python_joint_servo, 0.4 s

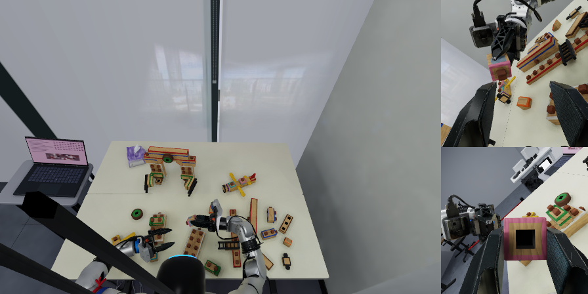R joints -46 -31 11 10 68 54 45, 308 7 175, 15 99 0, 75 -11 -66, 31. L joints -50 81 -74 12 -21 -72 -5, 248 94 161, 25 -97 0, -62 -16 -77, 49. Camera -62 -68 1000, 68 -4 -73, -3 -100 2
right.servo_j([-0.810, -0.536, 0.188, 0.177, 1.185, 0.934, 0.778])
right.gripper.move(0.031)
left.servo_j([-0.876, 1.421, -1.291, 0.213, -0.371, -1.249, -0.092])
left.gripper.move(0.049)

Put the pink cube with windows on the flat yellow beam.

right.servo_j([-0.812, -0.538, 0.177, 0.161, 1.194, 0.933, 0.784])
right.gripper.move(0.000)
left.servo_j([-0.862, 1.306, -1.264, 0.159, -0.400, -1.091, 0.023])
